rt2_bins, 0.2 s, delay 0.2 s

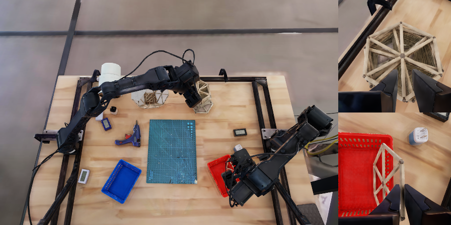R -120 -271 128, 36 -3 -93, 38 -91 17, 4. L 214 -85 174, 30 -53 -79, -87 -50 0, 15. Camera -305 15 1054, 42 0 -91, -1 -100 0

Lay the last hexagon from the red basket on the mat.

0 125 139 147 136 137 141 255 128 128 128 128 128 128 199
